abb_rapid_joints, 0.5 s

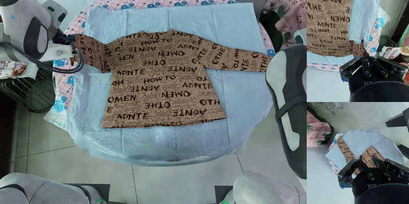R joints -25 -52 11 -156 16 121 -78, 355 -369 339, 30 -1 -95, -78 57 -25, 42. L joints -15 -15 21 -137 11 142 -13, 537 370 292, 32 6 -95, -19 98 -1, 9. Camera -5 -4 933, 44 4 -90, 2 -100 -4
T_ROB_R: MoveAbsJ [-24.5,-52.3,11.1,-156.4,16.3,121.2,-78.1], vmax, fine, tool0;
T_ROB_R: g_MoveTo 41.8;
T_ROB_L: MoveAbsJ [-15.3,-15.1,21.0,-136.7,10.9,141.8,-12.7], vmax, fine, tool0;
T_ROB_L: g_MoveTo 9.2;

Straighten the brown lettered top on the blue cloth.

T_ROB_R: g_MoveTo 41.9;
T_ROB_L: MoveAbsJ [-13.9,-10.0,26.8,-136.2,8.2,144.6,-6.8], vmax, fine, tool0;
T_ROB_L: g_MoveTo 0.2;
